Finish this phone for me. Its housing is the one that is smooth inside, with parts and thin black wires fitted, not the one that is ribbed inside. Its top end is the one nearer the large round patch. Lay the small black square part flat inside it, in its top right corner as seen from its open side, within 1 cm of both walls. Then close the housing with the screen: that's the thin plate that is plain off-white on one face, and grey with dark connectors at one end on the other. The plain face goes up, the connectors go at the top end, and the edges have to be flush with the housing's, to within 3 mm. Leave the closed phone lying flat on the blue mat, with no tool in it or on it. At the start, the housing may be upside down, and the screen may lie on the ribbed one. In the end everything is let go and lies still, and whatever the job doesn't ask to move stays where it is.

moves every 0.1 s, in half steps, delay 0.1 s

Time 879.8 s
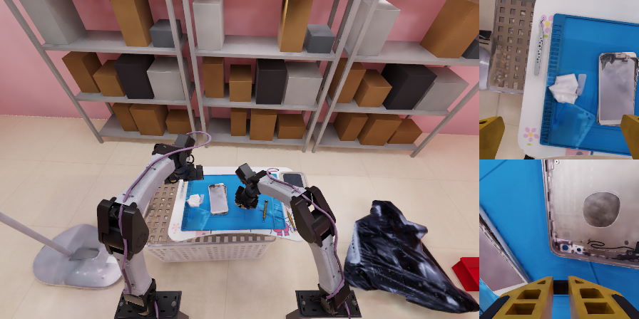C549 R506717369470595509589532467011 L450680379494595532598500518094

R499472514507500505500
R499474514507500505500
R499474514507500505500
R499474514507500505500
R499474514507500505500
R499474514507500505500
R498474513507500505500
R497476511507498505500
R495484507505498504500
R496492505
R497496504
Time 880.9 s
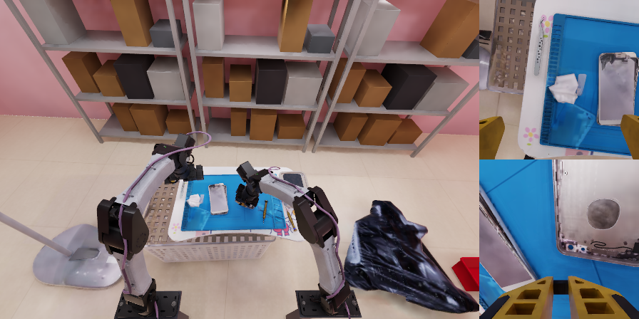C549 R506714370468594511588534467011 L450680379494595532598500518094

R497496504
R498500505
R500502509
R502508517
R505514522
R505522527
R504532525
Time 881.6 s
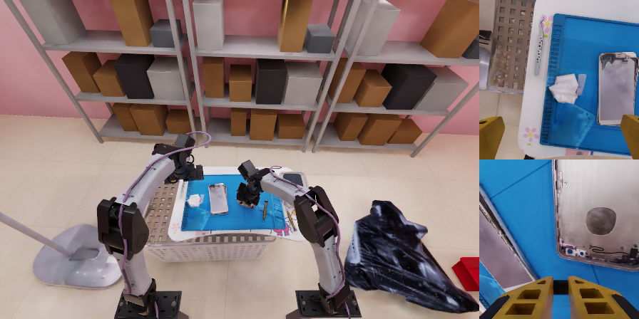C549 R507713372467594512588535468011 L450680379494595532598500518094

R501538518
R499548512
R499552507495498498500
R499552507495498498500
R501552506495498498500
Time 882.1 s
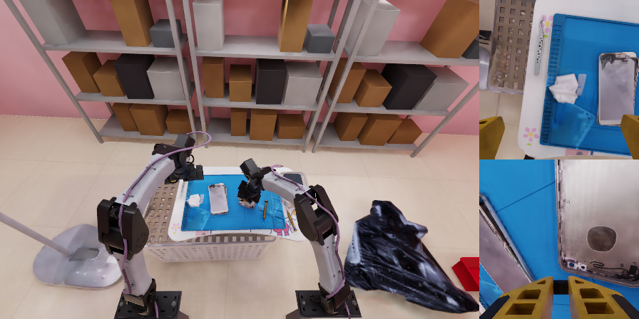C549 R508714375466593514587537468011 L450680379494595532598500518094

R499554503494498497500
R500552500494500497500
R499548498494500497500
R500544496494500497500
R502542495494500497500
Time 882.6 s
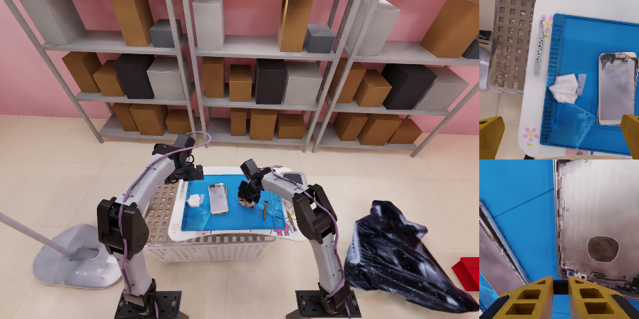C549 R508716377465593514587538469011 L450680379494595532598500518094

R502544495493500495500
R502544492493500495500
R502544492493500495500
R502544492493500495500
R502544492493500495500
R502544492493500495500
R502540492493500495500
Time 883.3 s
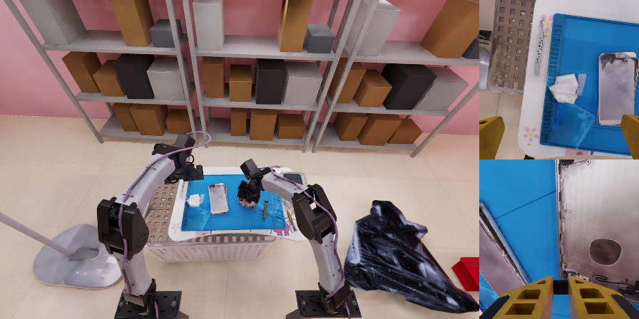C549 R508717377465593515587538469011 L450680379494595532598500518094

R503528494494500497500
R503512496
hold
hold
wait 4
R501502497500500500514
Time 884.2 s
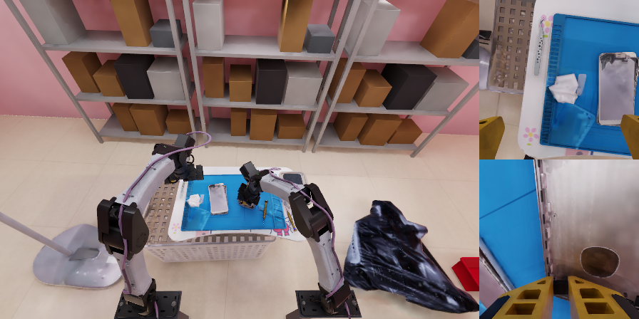C549 R508721376467593512588535468011 L450680379494595532598500518094

R501500497500500500507
hold
R503502496
R503502496
hold
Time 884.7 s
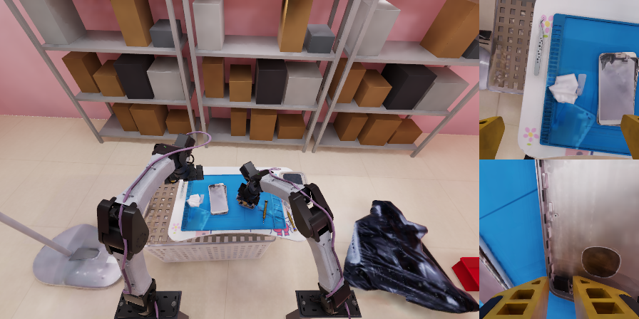C549 R508721376466593512588536468019 L450680379494595532598500518094

hold
R504490498 L505502502
R504480498 L508504502
R505456497 L525518509
R509432495501498497500 L539532518
R520412491505496497500 L554546525
R527394492512492498500 L562550530
R535382493517490498500 L561548533504494500500
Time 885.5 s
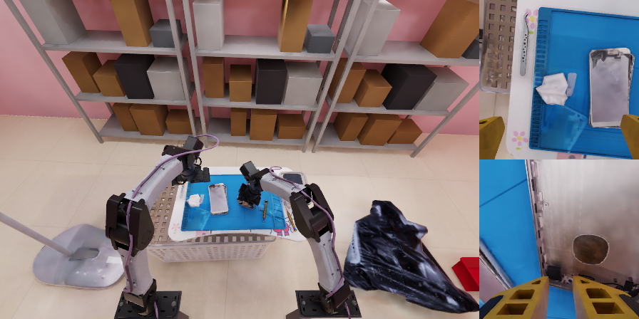C549 R509718374468594509589533468019 L457686380495595529599500515094

R548392488520488496500 L560546536506494499500
R562414480519486490500 L557544535507492501500
R572432473518486488500 L557548535507492501500
R554450482515488490500 L538530527507492501500
R545452487514490492500 L529536525504494500500
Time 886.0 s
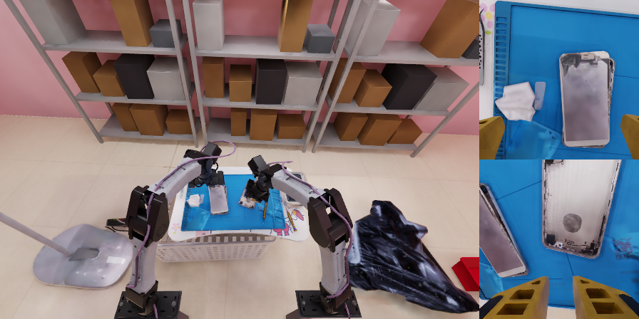C549 R518704371469594515591533477019 L471697385495595529599500515094

R536454492515490494500 L521536523505494502500
R537456489514490492500 L524540523505494502500
R531456495513492495500 L517534518504494503500
R521458500512496498500 L511530512
R516466500511498499500 L504524512505496502500
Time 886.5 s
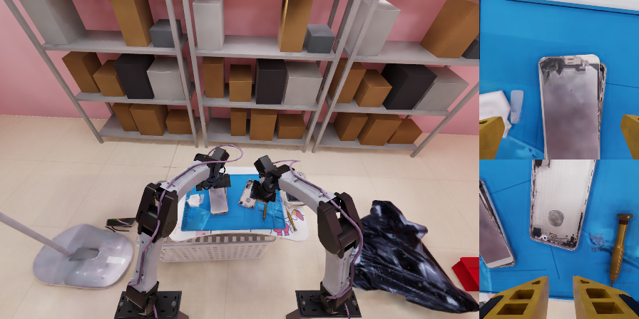C549 R523701369472594518594531484019 L476705387495595529599500516094

R513472500508498498500 L499524512505496502500
R512470501508498498500 L497530506
R511468503509500500500 L495536498
R510468501509500500500 L493534495498498505500
R510468501509500500500 L492534493498498505500
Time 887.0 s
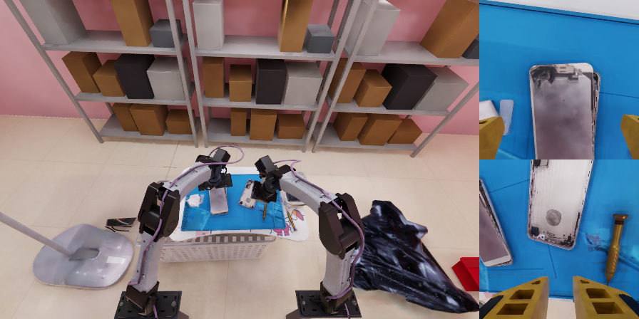C549 R524701368472594518594530485019 L478708390497594533599498517094

R508468502509500500500 L491532496498498505500
R509466504509500500500 L491534496498498505500
R509466504507500501500 L491530496498498505500
R509466504507500501500 L490526494497498506500
R506466503507500501500 L490522494497496506500
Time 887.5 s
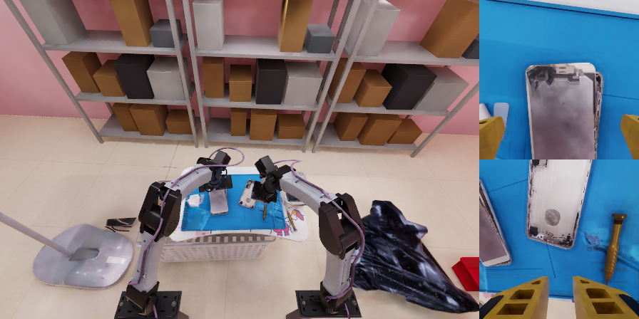C549 R524701368473595518594530485019 L478710390497594533599497517094

R506466503507500501500 L490518494497498506500
R505466504510500501500 L490516494497498504500
R505466504510500501500 L490514494
R505466504510500501500 L490514494
R505466504510500501500 L489514492497498504500
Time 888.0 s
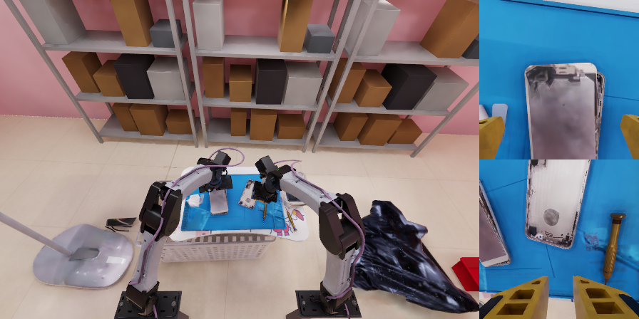C549 R524701368473595517594530485019 L478711390497594533599498517094

R505466504510500501500 L489514492496498505500
R505470504507500501500 L489514492496498505500
R504482503 L489514492496498505500
R503496501 L489514492496498505500
L489512492496498505500
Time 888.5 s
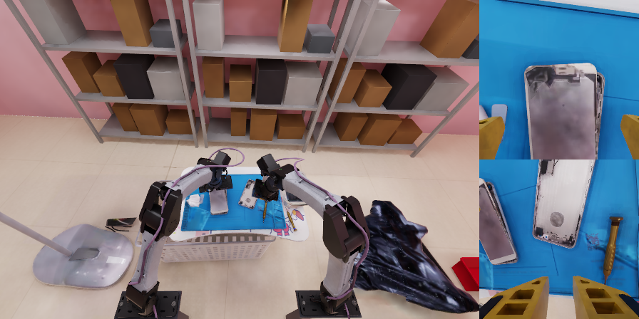C549 R525697369472593521594532486019 L478711390497594533599497517094

L489514492496498505500
L489512492496498505500
L489512492497498504500
L489512492497498504500
R500498504 L489512492497498504500
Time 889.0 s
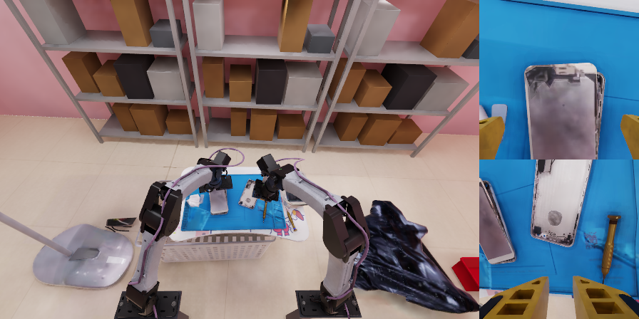C549 R525697368472594521594531486019 L478712390497594533599498517094

R498498505 L490510494
R498498505 L490510494
R497500504 L491506496
L492504498
L493502499
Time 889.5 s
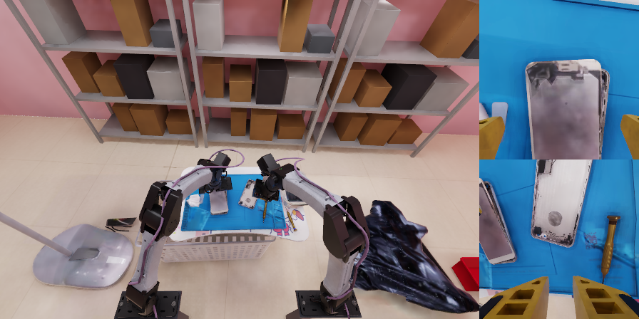C549 R525696368472594521594531486019 L478713389496595532599498517094

L493502499
L495504498
L493502499
L493502499
R501504502 L493502499
R500504500 L493502499
R500504500 L493502499
R500504500 L495506498
R500504500 L496510497
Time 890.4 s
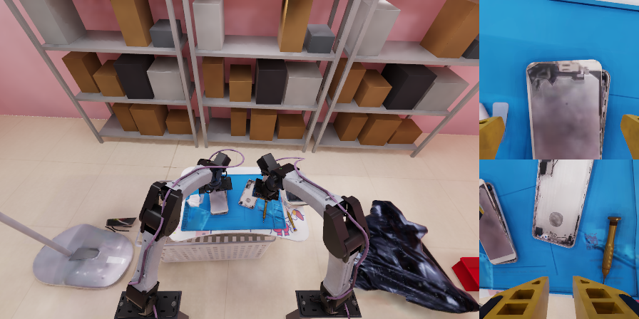C549 R525696369472594521594531486019 L477713389496595532599499517094

R500504500 L499518498499498503500
R500504500 L502524499
R500504500 L502530499501496502500
R500504500 L503532496
R500504500 L505530497
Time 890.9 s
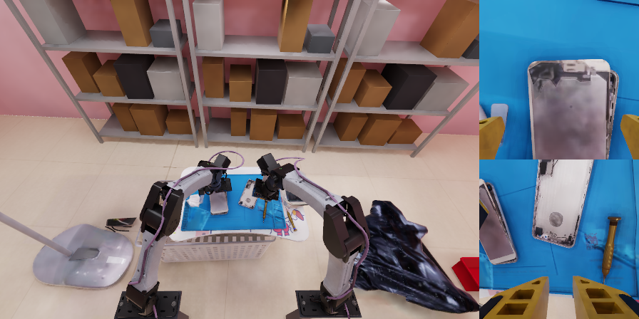C549 R525696369472594521594531486019 L476716389494595532598500519094

R500504500 L507520501
R500504500 L505518502
R500504500 L504520500
L504518498
L504516498
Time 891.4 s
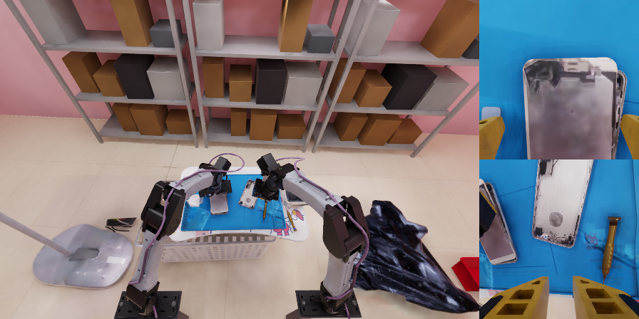C549 R525696369472594521594531486019 L477718389494594532598500519094

L504514500
L504512500
L504512498
L503510496
L503508496
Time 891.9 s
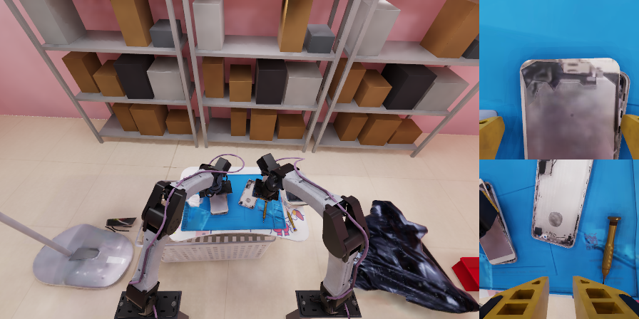C549 R525696369472594521594531486019 L477720389494594532598500520094

L503508496
L504508498
L503508496
L503508496
L503506496
L503506496
L504506498
L504506498
L503506496
L504506498
L504506498
L503506496
L504506498
L503506496
L503506496
L504506498
L503506496
L503506496
L503506496
L504506498
L504506498
L504508498
L503508496
L502508499
L502510499
L502512499
L501516497
L501516497
L501518497
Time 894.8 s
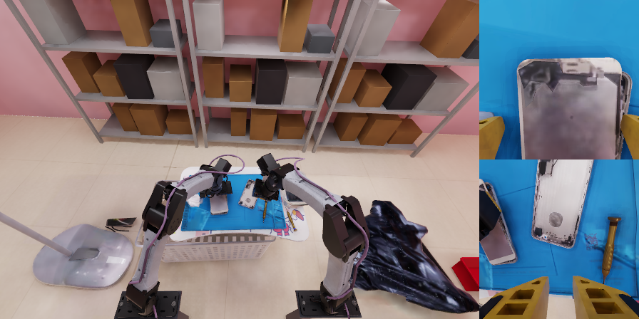C549 R525696369472594521594531486019 L477721389494594533598499520094

L500500500500500500500
hold
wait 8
L500502500500500500495
L500502500500500500495
L500502500500500500492
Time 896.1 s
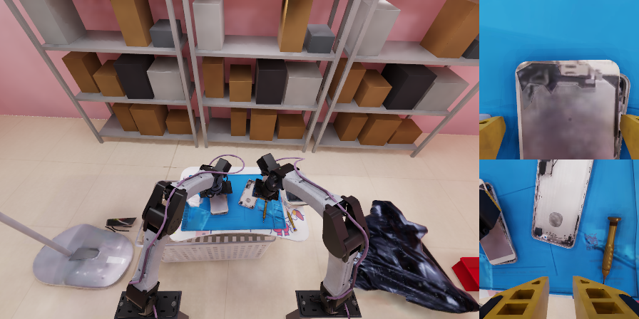C549 R525696369472594521594531486019 L477721389494594533598499520092

L500502500500500500492
L500502500500500500492
L500502500500500500492
L500502500500500500492
L500502500500500500492
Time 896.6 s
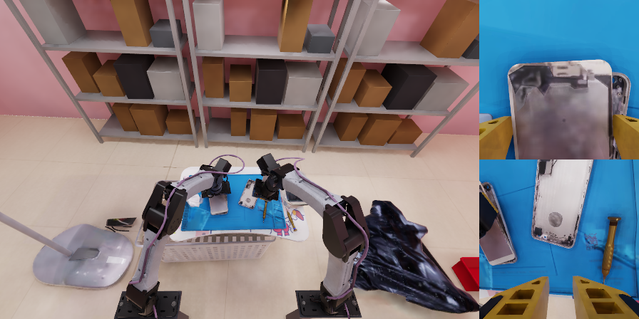C549 R525696369472594521594531486019 L477721389494594533598499520079

L500502500500500500495
L500502500500500500495
R499498503497502504500 L500492500500500500506
R499496503496504505500 L500482500
R498488505490508510540 L502458499502502499500
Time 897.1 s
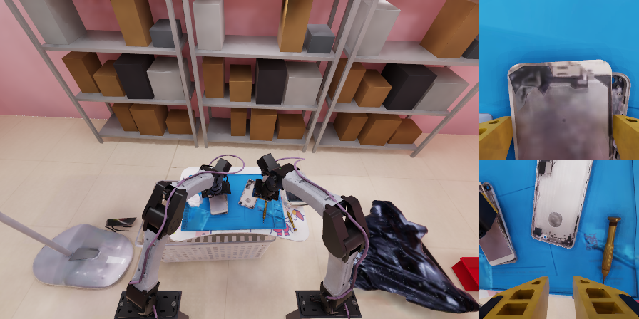C549 R525697369472594521594531486019 L477721389494594533598499520078

R494482506484510513540 L503434501
R491470509478514519540 L509410500511508494500
R489460508474518523536 L516388500520514491500
R488458504469520526527 L525378500533524485500
R489460497467520527510 L533382498540532481500
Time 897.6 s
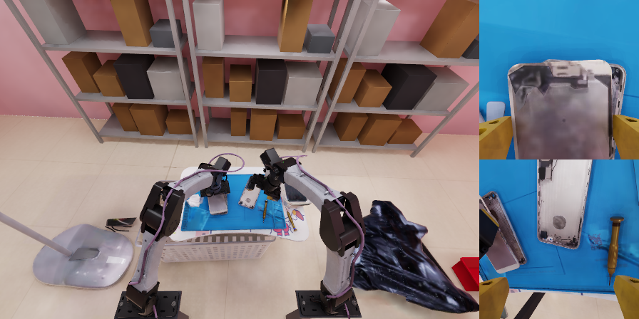C549 R525695372467593516591536478084 L476717387494595532598500519078

R488464495465520528500 L538396500543538479500
R488464491462520527500 L546404505546540475500
R485462494462520527500 L549404507549544473500
R485460494463520529500 L553398510553544471500
R486458491462520530500 L557390513556546470500
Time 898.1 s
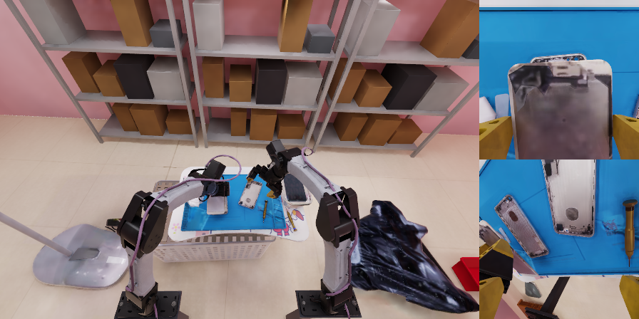C549 R525689375453588504579544458093 L479705382510587549599490497078

R486458491462520530500 L559384513558546469500
R487458493462520530500 L561382512558546469500
R485458492462518530500 L560380511558546469500
R485456492462518530500 L558376507560546468500
R485454494462518530500 L555374505561548469500
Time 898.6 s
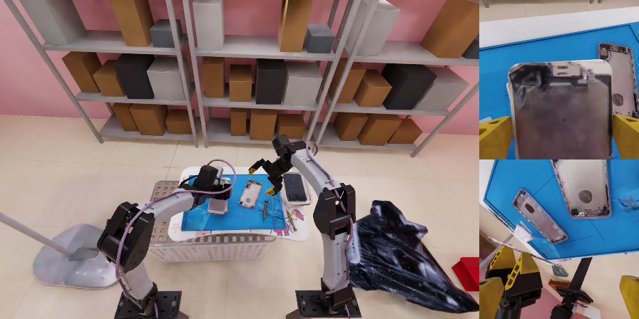C549 R524684378440580495565546440093 L485696380532571562594482472078

R485454494462520530500 L553372501561548469500
R485454494461520528500 L555368500563548468500
R485454494462520530500 L549366498563546468500
R485452494460520531500 L546366496563546468500
R486452496460520531500 L543362491564546468500
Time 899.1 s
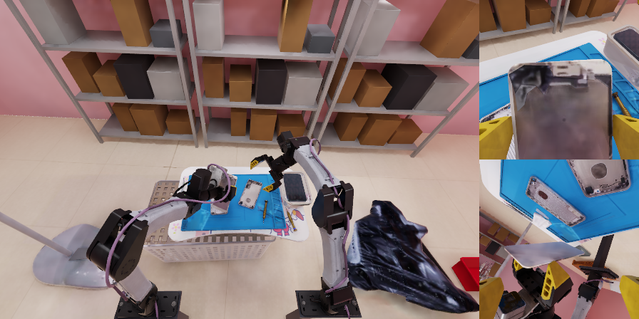C549 R523678380427568490550543425093 L493687378556551565582479446078

R486450499460520531500 L541360487564548468500
R487450500461520533500 L539360484565548469500
R486450499461520533500 L539358479567548468500
R487450500461520533500 L539364475567548468500
R487450505463518532500 L537372471566548471500
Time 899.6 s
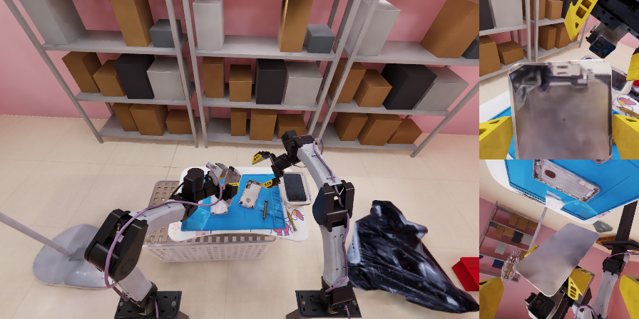C549 R522673381417554488534533412093 L499674377576526559564484425078

R480454502464516531500 L534384470563548473500
R476456497466514530500 L530392468561546474500
R466464487470506525500 L526396468557542476500
R461458478479502520500 L522394470556538477500
R460450476489498517500 L518396474550532480500
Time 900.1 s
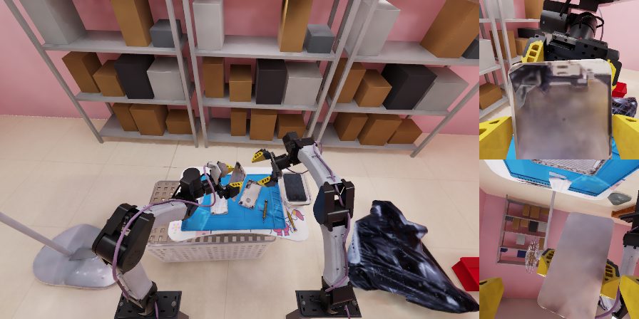C549 R520671383409541488521518404093 L505665373590503543543496410078

R459454470492494515500 L510406481545524482500
R463448470498492513500 L504420482538518486500
R470448471501492511500 L501434486530514488500
R476450472501494511500 L501440488527512490500
R476450472500494509500 L500442491525512491500
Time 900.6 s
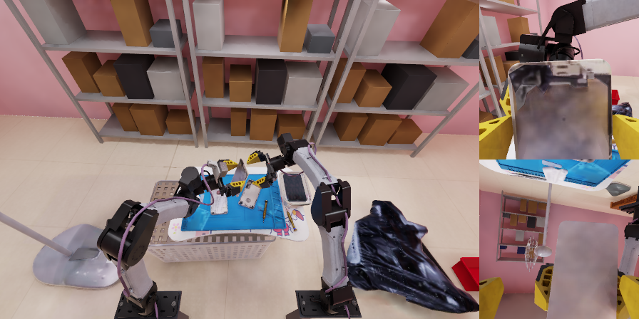C549 R515671381409537484522514403093 L507658371594492533533506406078

R480450475500494509500 L498446492523510492500
R481450474502494508500 L496448493522508490500
R482450476503494510500 L496452493520506491500
R484450479503494510500 L495454496519506492500
R486450478503496510500 L495454496519504494500
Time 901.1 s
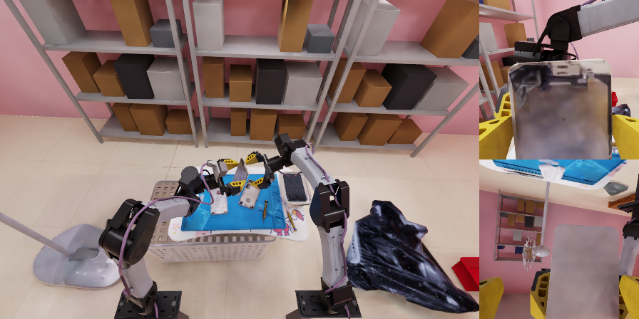C549 R513671379409537483524514404093 L508656371595490530531508405078

R487450480503496510500 L495454496518504495500
R490450481503496510500 L495454496519504494500
R490450481502496508500 L495456496518504495500
R490450481502496508500 L495456496518504495500
R490450481502496508500 L495456496518504495500
R490450481503496510500 L495454496519504494500
R490450481503496510500 L495456496518504495500
R490450481503496510500 L495460496517504493500
R490450481503496510500 L495466496515504494500
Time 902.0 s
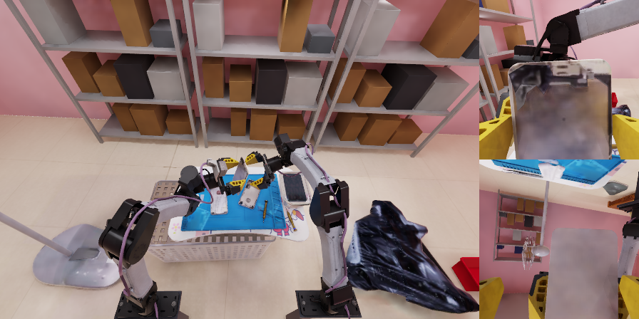C549 R512671379409537482524514404093 L508655371595489529530509405078

R490450481503496510500 L495466496513502495500
R490452482504496507500 L495468496513502495500
R495460487503498505500 L496470497512502496500
R498474492 L496470497512502496500
R501488497 L496470497512502496500
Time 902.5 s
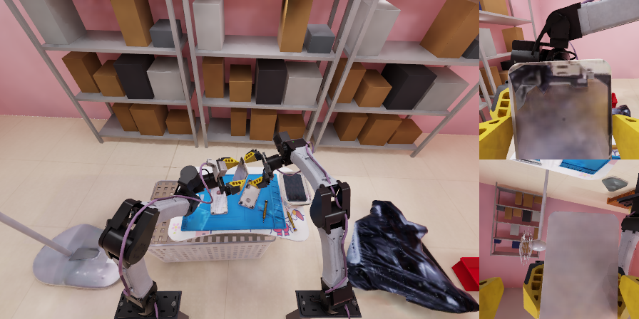C549 R511666377408534481525516405093 L508655370595488528529511405078

R502496499 L496470497512502496500
L496470497512502496500
L496472497512502496500
L497480495510502497500
L499486494
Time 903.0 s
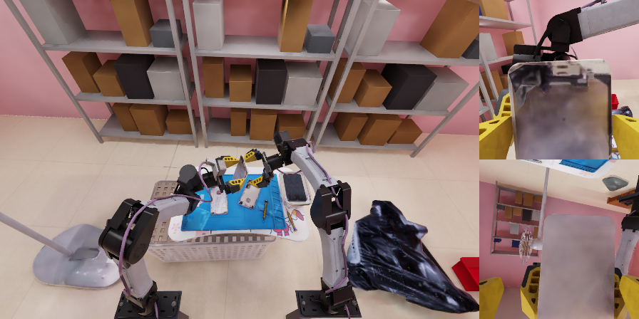C549 R511665377408534482525517405093 L508653371595487527529513405078

L500490496
L498492496
L499494498
L499494498
L499494498
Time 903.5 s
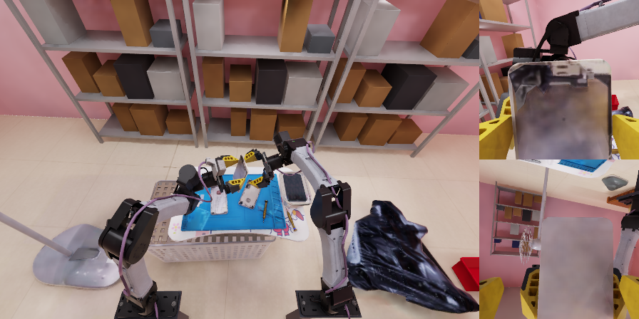C549 R511665377408534481525516405093 L508652370595486527529514405078

L499494498
L499494498
L499494498
R496500497 L499494498
R493500495500498500500 L499494498
R482500487500494500500 L499494498
R475500479500492500500 L499496498
R473500480500492500500 L499496498
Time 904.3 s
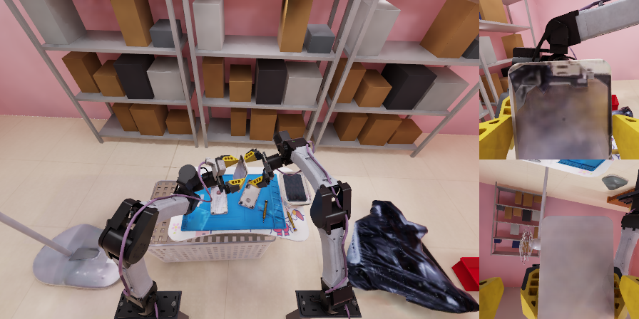C549 R510664376408534481526516405093 L508652370595485526528515405078

R476506481500492500500 L499496498
R480506484 L499496498
R483506484500494500500 L499496498
R483506484 L499496498
R486506487 L499496498
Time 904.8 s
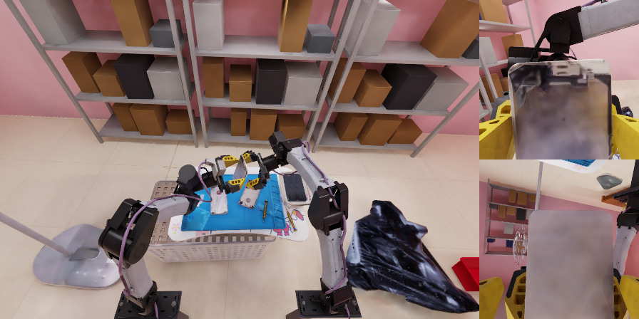C549 R506664374409534477529515406093 L508651370595485526528515405078

R486506487500496500500 L499496498
R485506485
R487508489
R490508490
R493508495
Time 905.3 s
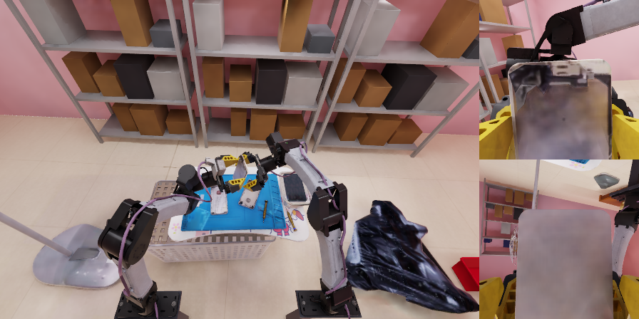C549 R504664372409533475531515406093 L507651370595485526528515405078

R495508496
R495508496
R495508496
R495510496
R495510496
R497510495
R497508495
R497508495
R497508495
R497508495
R497508495
R497508495
R497508495
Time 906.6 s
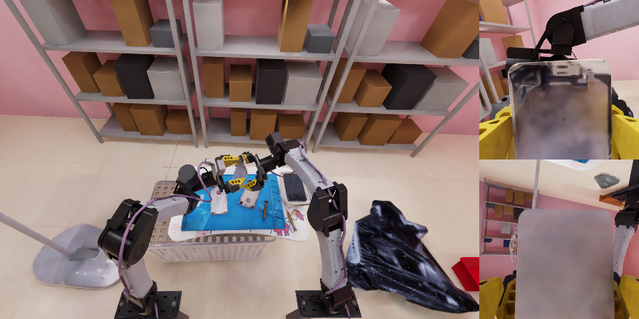C549 R504664372409533476531515406093 L507651370595485526529515405078

R495508496
R496506497
R497502499
hold
hold
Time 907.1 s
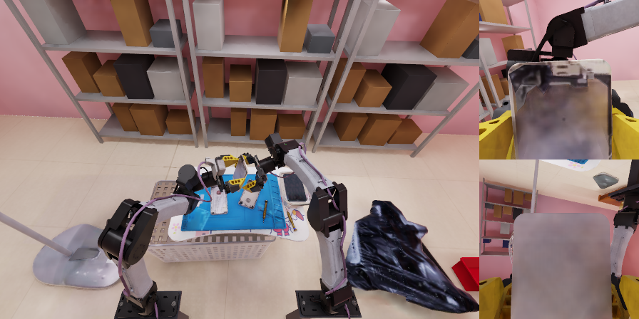C549 R504665371409533475531515406093 L507651370595485526529515405078

R500502500502498499495
R500502500502498499495
R498500501502498499492
R499500503502498499492
R499502503502498499492
R499506503500498500492
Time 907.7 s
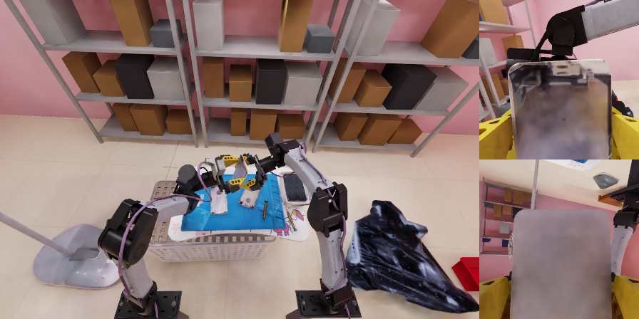C549 R504664371409533475532516406082 L507651370595485526529515405078

R499510503500500500492
R497510504500500500492
R499510503499500498495
R499510503497500499495
R499510503499500498506
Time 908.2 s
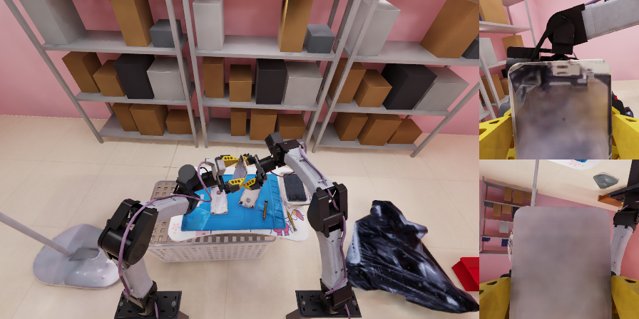C549 R504663371409533475532516407078 L507651370595485526529515405078

R499510503
R499510503
R499510503
R499510503
R499510503
R499510503
R499510503
R499510503
R499508503
R499508503
R499508503
R499508503
R499508503
R499508503
R499508503
R499508503
R499508503
R499508503
R499508503
R501506502
R501506502
R501506502
R501506502
R501506502
R501506502 L502500499500500500517
R501506502 L502500499500500500517
R501504502 L503500501498500501510
R499496498
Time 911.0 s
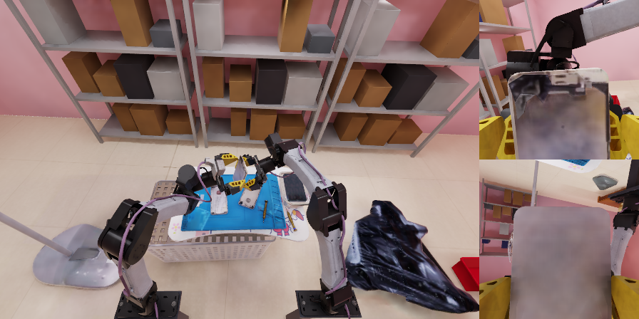C549 R503665371410534475532515406078 L507651370595485526529516405093

R501492497
R501490497
R506492499 L492502498
R510492501 L482500496
R521496505503498501500 L460496485
R530500509504498498500 L439498480
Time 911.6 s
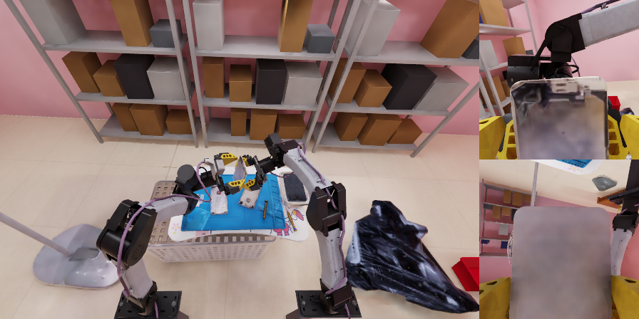C549 R503666371410535474533516407078 L506649369595484526529516406093

R534506509509496491500 L424504473489496506500
R539514509512496484500 L419504469486494508500
R531508503509496488500 L446508475486496508500
R523514497515492481500 L450520479480492513500
R519522497521490472500 L449538485469486519500
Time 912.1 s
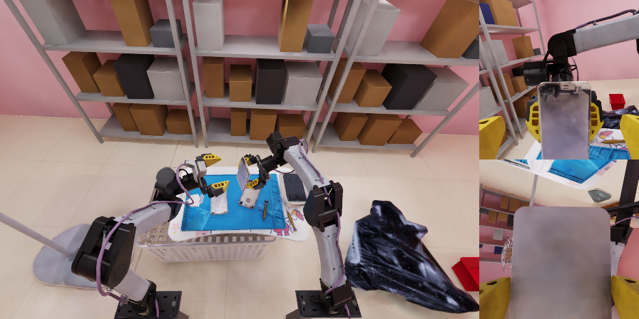C549 R507668373413542474537521409078 L492645365594486532534516407093

R517528498528488464500 L439552483460478524500
R516534496531486461500 L438552486461474525500
R512536493530484459500 L452556492462478523500
R512540493532484458500 L462566500463480520500
R515540499533484455500 L476566506467486515500
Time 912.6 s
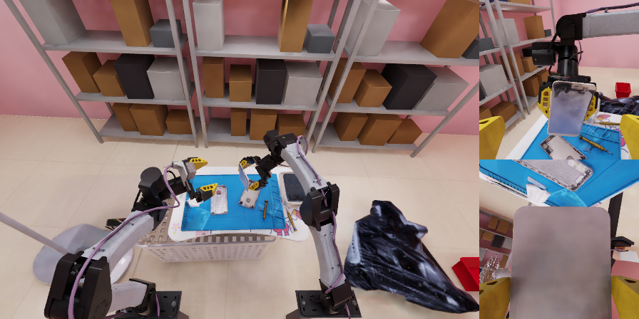C549 R509673374424561477547528416078 L482644360590498543543510410093

R519540501534486457500 L485556506474490512500
R520536503535486456500 L491542505483496507500
R519534506538486457500 L493528504488498504500
R520528507541486458500 L493522504493498504500
R519516510544484460500 L496518505495498503500
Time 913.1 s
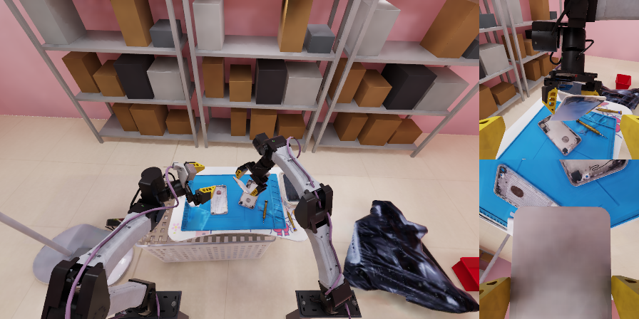C549 R510685372449584483566525429078 L479650360587509548548502412093

R519502515548484463500 L496516505
R521488518551484463500 L496516505
R519484519553486463500 L497516504
R519486519553486463500 L497516504
R519490522551486463500 L496516502
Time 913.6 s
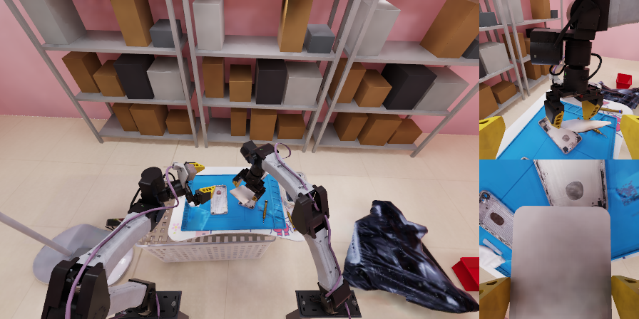C549 R511694371474597495580519443078 L479650361587509548548502413093

R520490525552486465500 L496516502
R521488530553486464500 L496516502
R519486531553486464500 L496516502
R515480533556486465500 L496516502
R515480533556486465500 L496514502
